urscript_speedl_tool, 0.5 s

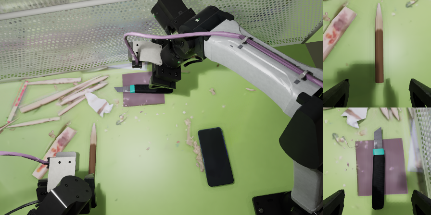R -24 578 279, -49 87 -1, -1 1 100, 72. L -203 586 3, -3 87 50, 100 1 4, 65. Camera 708, 0 95 30, 100 0 0

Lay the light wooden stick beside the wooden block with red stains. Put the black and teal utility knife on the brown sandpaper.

speedl(in_tool([0.001, 0.000, -0.002, 0.00, 0.00, 0.00]), a=5) # right
rq_move(46) # right
speedl(in_tool([0.000, -0.001, 0.000, 0.00, 0.00, 0.00]), a=5) # left
rq_move(71) # left
